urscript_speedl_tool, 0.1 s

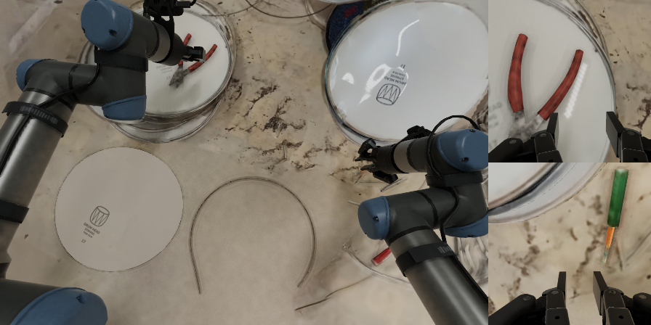R 352 710 117, -12 99 9, 54 14 -83, 27. L -150 606 403, 26 88 39, 96 -20 -19, 46. Camera 794, -1 99 17, 100 1 0

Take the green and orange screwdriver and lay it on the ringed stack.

speedl(in_tool([0.000, 0.000, 0.000, 0.00, 0.00, 0.00]), a=5) # right
rq_move(145) # right
speedl(in_tool([0.000, 0.000, 0.000, 0.00, 0.00, 0.00]), a=5) # left
rq_move(122) # left
